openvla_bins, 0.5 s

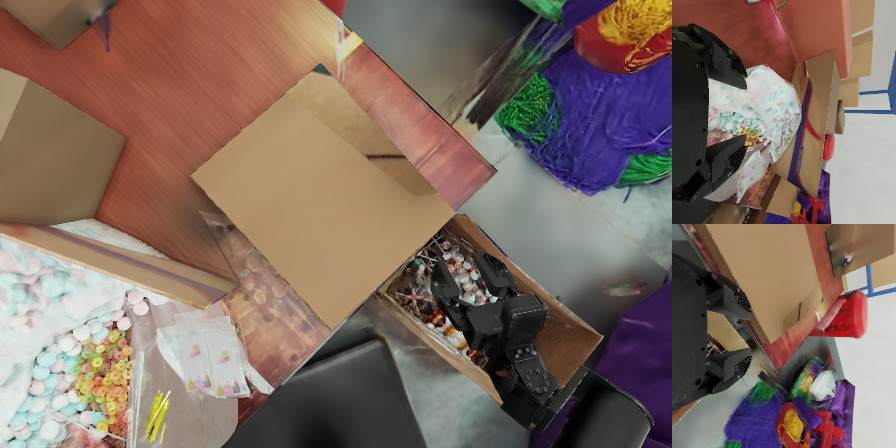R 217 63 760, -19 -70 69, 98 -18 9, 56. L -541 392 513, -1 -79 61, 100 4 6, 82. Camera 841, 8 -5 -100

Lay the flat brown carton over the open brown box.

38 61 119 120 131 95 174 128 128 128 128 128 128 255
